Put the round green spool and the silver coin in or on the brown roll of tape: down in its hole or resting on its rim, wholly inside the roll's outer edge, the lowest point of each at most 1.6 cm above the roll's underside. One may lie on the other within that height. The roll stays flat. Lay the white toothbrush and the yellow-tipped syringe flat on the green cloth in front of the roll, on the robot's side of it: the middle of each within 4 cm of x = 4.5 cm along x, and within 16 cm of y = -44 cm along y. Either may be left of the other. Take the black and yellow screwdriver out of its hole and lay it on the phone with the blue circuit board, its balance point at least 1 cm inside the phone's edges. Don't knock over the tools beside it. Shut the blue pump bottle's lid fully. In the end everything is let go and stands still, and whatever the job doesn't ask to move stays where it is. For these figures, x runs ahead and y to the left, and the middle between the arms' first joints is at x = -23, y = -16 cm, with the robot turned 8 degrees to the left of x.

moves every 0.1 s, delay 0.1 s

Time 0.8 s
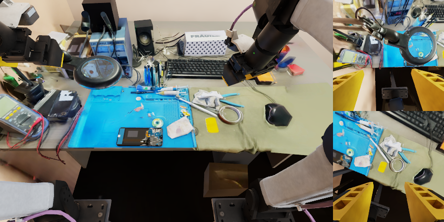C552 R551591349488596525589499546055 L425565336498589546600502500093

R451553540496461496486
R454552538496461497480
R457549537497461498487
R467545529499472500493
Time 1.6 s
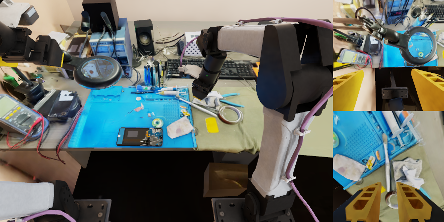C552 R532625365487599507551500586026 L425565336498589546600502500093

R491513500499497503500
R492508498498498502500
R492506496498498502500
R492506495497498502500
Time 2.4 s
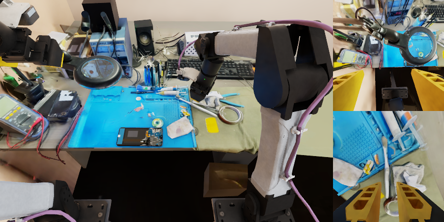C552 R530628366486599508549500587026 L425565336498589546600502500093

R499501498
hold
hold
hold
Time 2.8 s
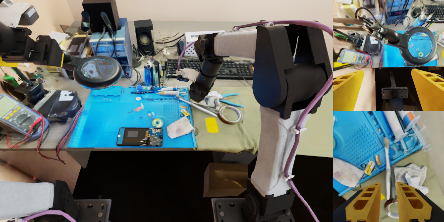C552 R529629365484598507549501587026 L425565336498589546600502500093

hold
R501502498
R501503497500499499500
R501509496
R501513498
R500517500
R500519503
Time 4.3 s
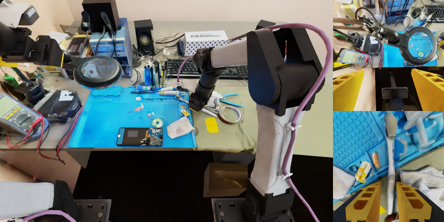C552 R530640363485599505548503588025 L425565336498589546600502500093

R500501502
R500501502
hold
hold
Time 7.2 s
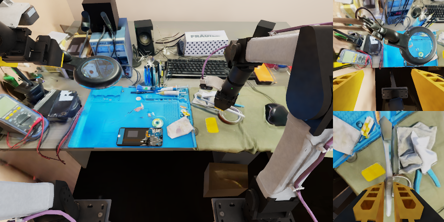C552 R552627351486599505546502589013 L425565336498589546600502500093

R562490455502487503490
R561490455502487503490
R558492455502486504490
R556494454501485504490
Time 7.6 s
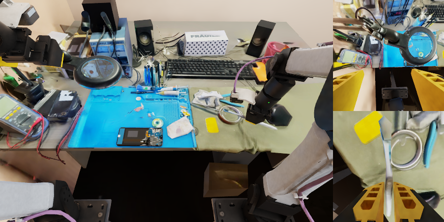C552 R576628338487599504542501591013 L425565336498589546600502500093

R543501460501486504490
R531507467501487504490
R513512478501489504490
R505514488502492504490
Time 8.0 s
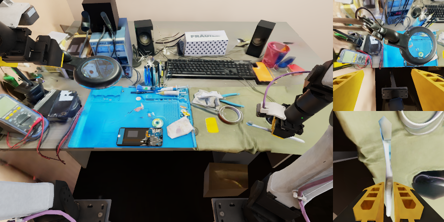C552 R593631326485599503535502594013 L425565336498589546600502500093

R501510496502495503490
R499504500502497503490
R499499502503499502490
R498497501502500502490
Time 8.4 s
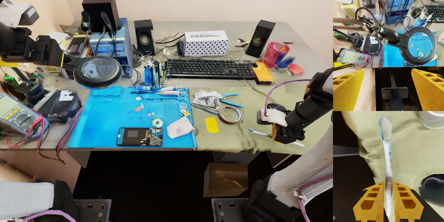C552 R594634324485599502529502596013 L425565336498589546600502500093

R498497500502500503490
R497497499501500503490
R497497499501501503490
R497497499
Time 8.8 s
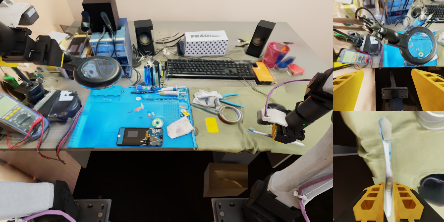C552 R594634324484599503528501596013 L425565336498589546600502500093

R498497499
R498497499
R498498498
R498498498
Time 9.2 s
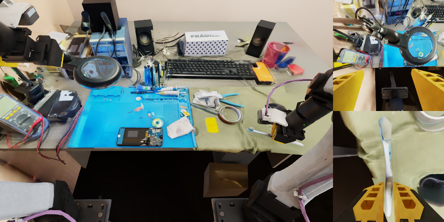C552 R594634325483598504529501596013 L425565336498589546600502500093

R499498498
R499498499
R500498500
hold
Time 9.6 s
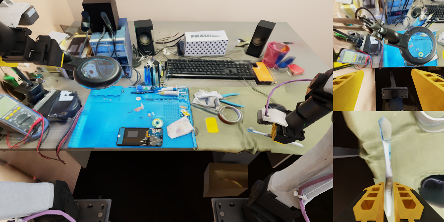C552 R593634324482598503529502596013 L425565336498589546600502500093

R501498501
R501498501
R501498502
R502506502
R502513502500500497490
R502517503500500497490
R503522503500500496490
R503522502499500496490
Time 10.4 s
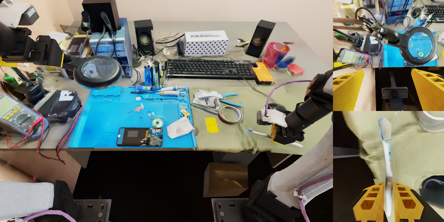C552 R593635324482598504529502596013 L425565336498589546600502500093

R503523502498500496490
R503519502498500497490
R503516501498500497490
R503513500498500497514
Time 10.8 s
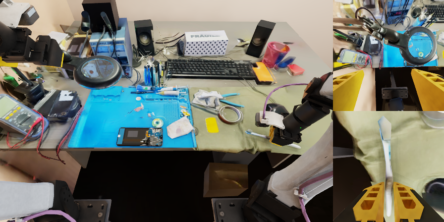C552 R593638324483598504529501596013 L425565336498589546600502500093

R502512500498500497514
R502512499498500497512
R502512499498500497500
R502510499498500497500
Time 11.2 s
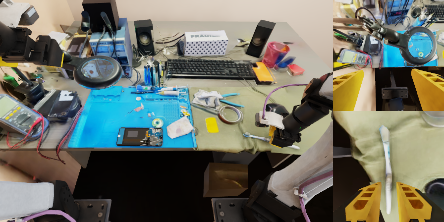C552 R594639325483599504529501596026 L425565336498589546600502500093

R502507500
R502500501
R501495501
R501489501
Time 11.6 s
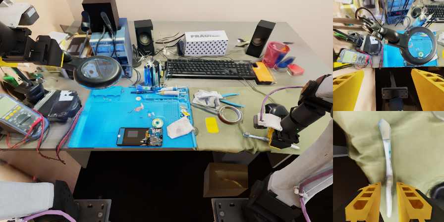C552 R594641324485599502529502596026 L425565336498589546600502500093

R501483501
R501473501
R501463501
R494451505
R486444507501499501500
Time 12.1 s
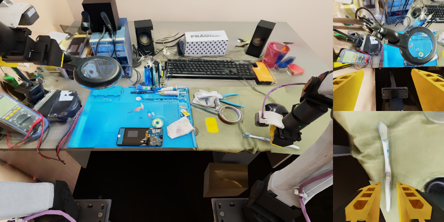C552 R594637325486599502529502596026 L425565336498589546600502500093

R462454517501496504500
R442466524502494507500
R427478530502493509500
R423482534504495511500
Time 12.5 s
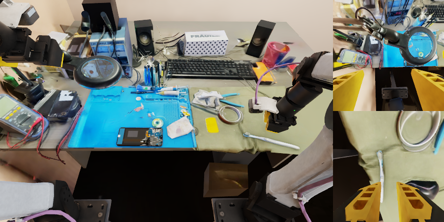C552 R584627333487599503521500598026 L425565336498589546600502500093

R425482539505497511500
R426484543506498511500
R427487546506498512500
R427488549506498512500
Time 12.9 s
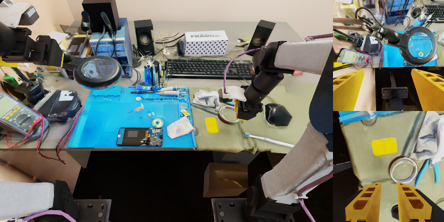C552 R560625343481598504511498599026 L425565336498589546600502500093

R428487551507497512500
R427487553508496512500
R426487552507496512500
R425487551507495512500
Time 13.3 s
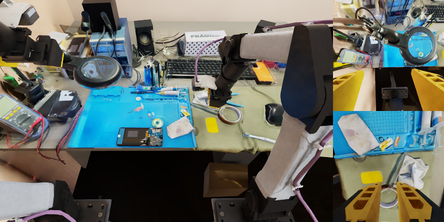C552 R538624357474596506504495600026 L425565336498589546600502500093

R431491548506496512500
R438495544505496511500
R449501539504498509500
R457505535503500508500
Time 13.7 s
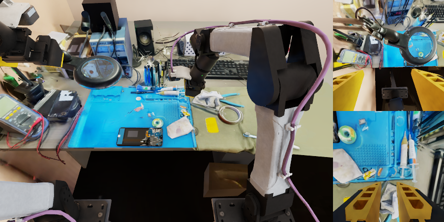C552 R518625371469595508498491600026 L425565336498589546600502500093

R467505527502500507500
R474502523502501506500
R482496516502500506500
R487492511502500506500
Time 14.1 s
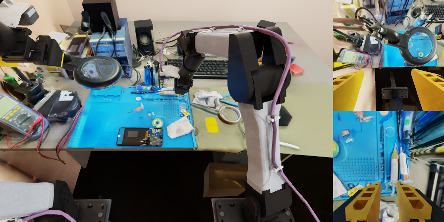C552 R510630378468594508498490600026 L425565336498589546600502500093

R490490508502500506500
R491490507502499506500
R491490507502499505500
R491490507502499505500
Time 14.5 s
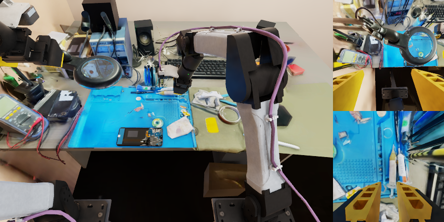C552 R509630379467594509499490600026 L425565336498589546600502500093

R492492506502499505500
R495497502500499503500
R497500500
hold
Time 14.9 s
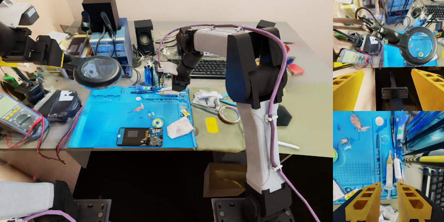C552 R507628380463593510499489599026 L425565336498589546600502500093

hold
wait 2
R502502500500502500500
R503504501501503500500
R503508501
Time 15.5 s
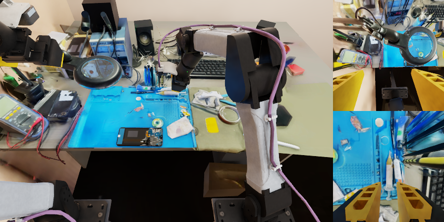C552 R507628380463592510499489599026 L425565336498589546600502500093

R504512500
R504514498
R504515498
R504515499
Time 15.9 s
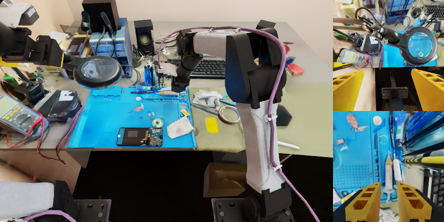C552 R506630381462592511500488599026 L425565336498589546600502500093

R504516499
R504516499
R504518498
R505516497
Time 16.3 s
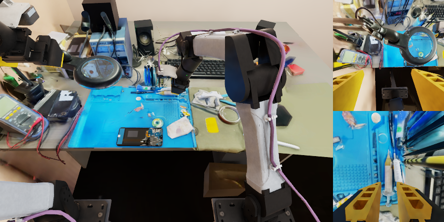C552 R506633381462592512500487599026 L425565336498589546600502500093

R505513497
R505510497
R505508497
R505508497
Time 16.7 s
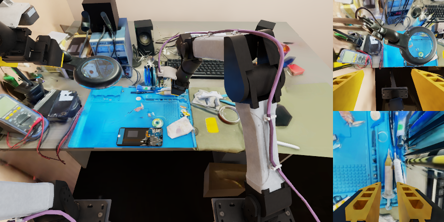C552 R506634381462592512500487599026 L425565336498589546600502500093

R505509496
R505507497
R504504498
R502501501
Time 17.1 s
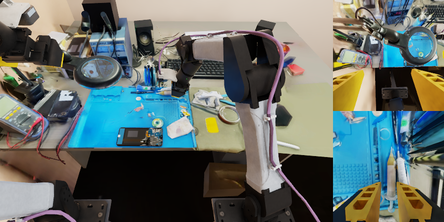C552 R507636380463592511500488599026 L425565336498589546600502500093

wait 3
R501501498
R501501495
R502501496
R503499496
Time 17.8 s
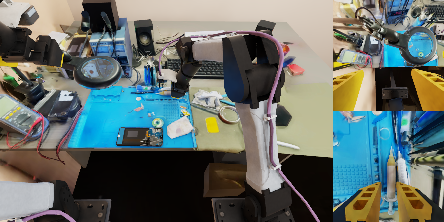C552 R506637380462592512501488599026 L425565336498589546600502500093

R504500497
R503503497
R503503498
R503502497
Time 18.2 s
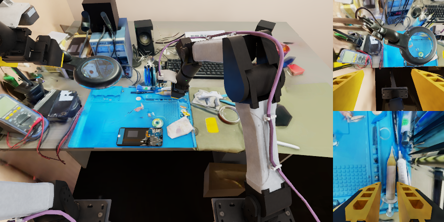C552 R506637380462592512501487599026 L425565336498589546600502500093

R504502497
R503502497
R503502497
R503502497
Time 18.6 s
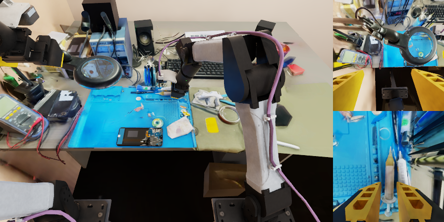C552 R506637380462592512501487599026 L425565336498589546600502500093

R503502497
R503502497
R504502498
R504502498
R504502498
R504501498
R504501498
R502502497
R501502497
R500502497
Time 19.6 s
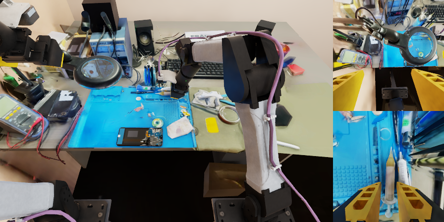C552 R506637380462592512500487599026 L425565336498589546600502500093

R499502497
R500502498
R501501498
R502501499
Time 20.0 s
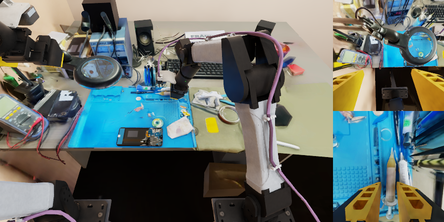C552 R505638379462592512501487599026 L425565336498589546600502500093

R503501499
R503501499
R503501499
R502501498
R502501498
R502501499
R502500499
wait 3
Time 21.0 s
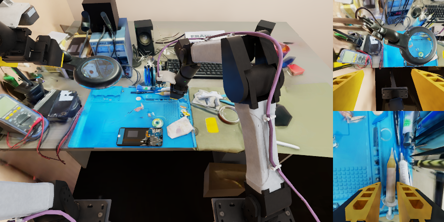C552 R505638379462592512501487599026 L425565336498589546600502500093

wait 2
R500500499499500500493
R500500499499500500493
R500500499499500500486
R498499499499499501488
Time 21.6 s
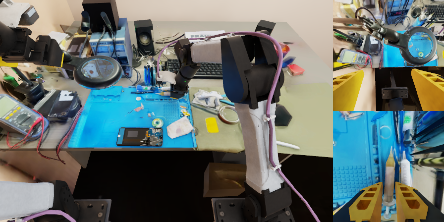C552 R506638379464592513501487599018 L425565336498589546600502500093

R497499499499499502490
R497499499499499502491
R498499500500499502494
R498499499
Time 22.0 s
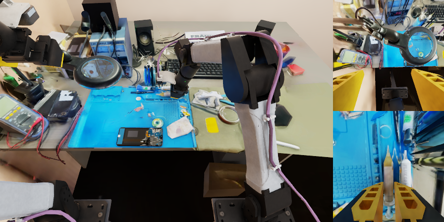C552 R506638379464593513501487599016 L425565336498589546600502500093

R498496499
R498492499
R498487499
R498481499
R499471499
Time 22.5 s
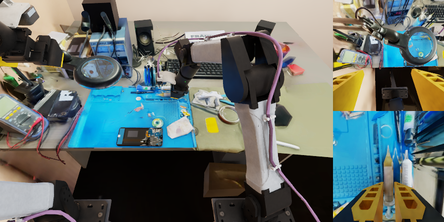C552 R506638379464593511501489599016 L425565336498589546600502500093

R499462500
R505450493504499503490
R511440485505499503490
R527444469506499504490
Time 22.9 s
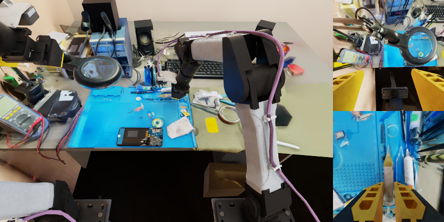C552 R508635375466594506501494600016 L425565336498589546600502500093

R540456455507500504490
R549475446506499503490
R549486450508498504490
R545489456510497505490
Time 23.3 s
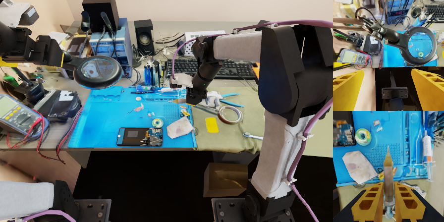C552 R523626356468595503505498600016 L425565336498589546600502500093

R544489458512496505490
R543489460514496505490
R542492460514495505490
R534500469513495504490
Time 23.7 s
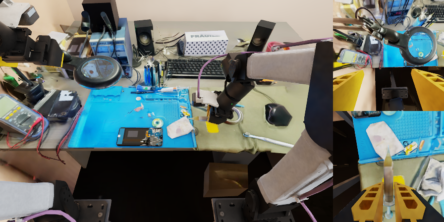C552 R540627336466594504508499600016 L425565336498589546600502500093

R526509478512494503490
R513513492511493503490
R505513502511493503490
R500504512513494502490
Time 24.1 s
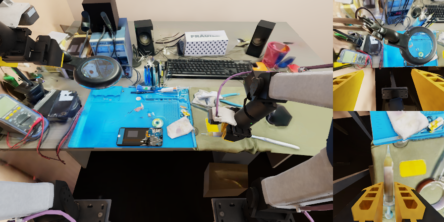C552 R549632325465594504507498600016 L425565336498589546600502500093

R498499515512496502490
R498496515511497502490
R498495513509497502490
R498495512509497502490
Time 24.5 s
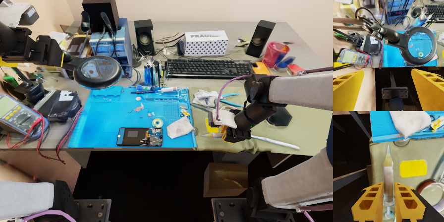C552 R550634325465593507505495600016 L425565336498589546600502500093

R498495511508498502490
R498495509507498502490
R499495507505499502490
R499496504504499501490
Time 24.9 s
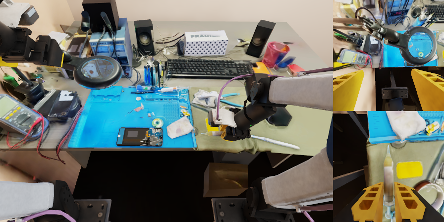C552 R549633327463592510503490599016 L425565336498589546600502500093

R500497502
hold
hold
hold
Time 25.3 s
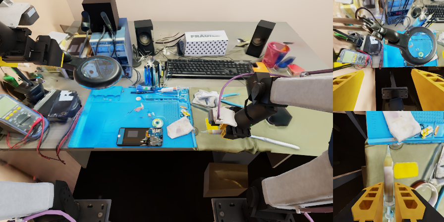C552 R549632328462592513502487599016 L425565336498589546600502500093

hold
R500508499
R500515499
R500519500
R500520501
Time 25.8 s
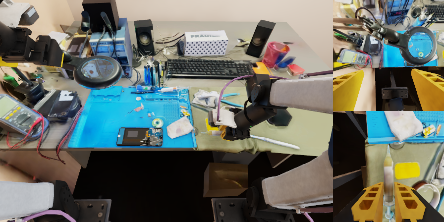C552 R549634327462592513502487599016 L425565336498589546600502500093

R501518502
R501515502499501500490
R501510502
R500508501
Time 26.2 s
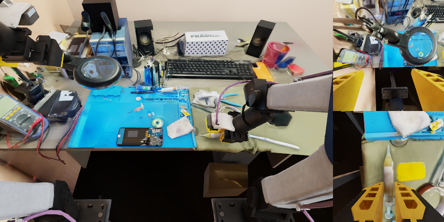C552 R549638328462592514503486599016 L425565336498589546600502500093

R500506500498501500514
R500506499497501500512
R500506498497501500510
R500506498497501500500
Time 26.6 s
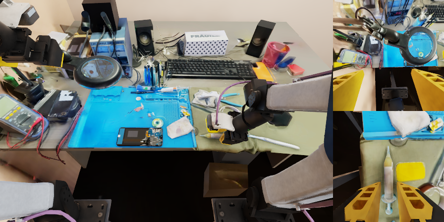C552 R549638328462592514503486599027 L425565336498589546600502500093

R500505499
R500503499
R500498500
R500494500
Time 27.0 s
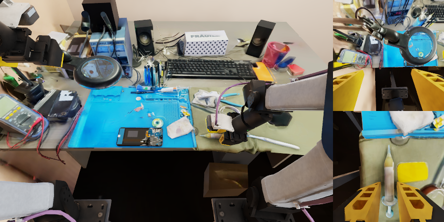C552 R549640328462592513503487599027 L425565336498589546600502500093

R500488500
R500482500
R500471500
R500461501
R493454502499503499500
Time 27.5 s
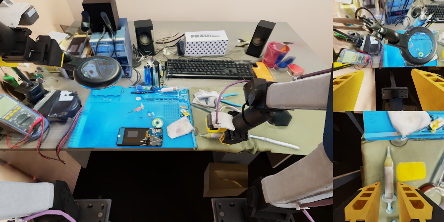C552 R549636328462592513503487599027 L425565336498589546600502500093

R486453501497505500500
R475465501494517499506
R467477501491527499506
R461488504490536497509
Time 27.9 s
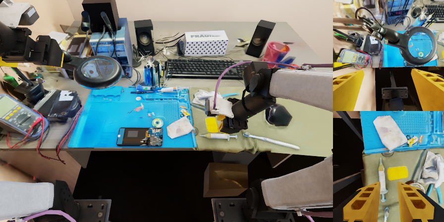C552 R543625331462591516509487599031 L425565336498589546600502500093

R461491512491543496506
R461490521494547495508
R460491529496549495505
R460493532497550495508
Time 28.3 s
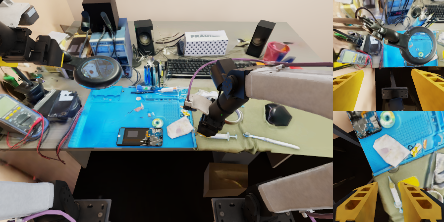C552 R526624331471595513544501590042 L425565336498589546600502500093

R459493532498550495506
R459491532499550495508
R458491531499550495505
R462494525498549495508
